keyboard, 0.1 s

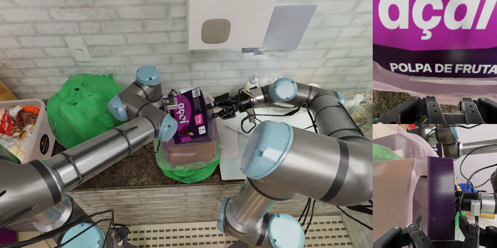R 89 719 550, -94 35 -8, -34 -94 -5, 68. L -126 804 530, -1 100 0, 12 0 -99, 36. Camera 981, 0 83 56, 100 0 0

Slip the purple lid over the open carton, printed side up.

R> d5 r1 w1 x1 L> x1
